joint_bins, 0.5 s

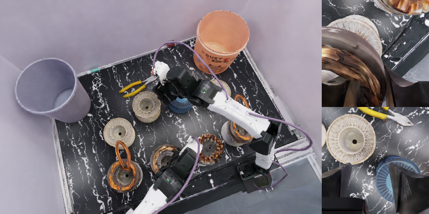R joints 36 117 117 -43 -1 0, 437 20 222, 58 44 -68, 60 -80 0, 59. L joints -62 76 70 -61 -1 -10, 122 64 176, 21 -36 -91, -80 -60 5, 34. Camera 122 145 1045, 29 -11 -95, -33 -94 0

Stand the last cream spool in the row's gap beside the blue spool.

128 128 128 128 128 128 173 123 130 119 138 129 128 0
